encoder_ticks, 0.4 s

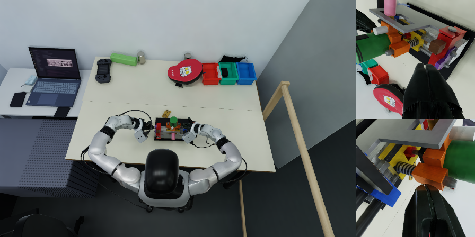R joints -58 -68 65 1 -13 -27 22, 337 -71 138, 42 70 -57, 28 50 82, 0. L joints -87 75 -86 9 1 -53 -34, 299 89 172, 19 -66 -73, -19 70 -69, 0. Camera -155 -40 1126, 48 0 -88, 3 -100 2
1389,1269,2783,2060,1905,1744,2298,0,1063,2900,1064,2150,2060,1451,1657,0

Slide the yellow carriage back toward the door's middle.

1384,1279,2783,2052,1911,1747,2299,0,1063,2900,1064,2150,2060,1451,1657,0
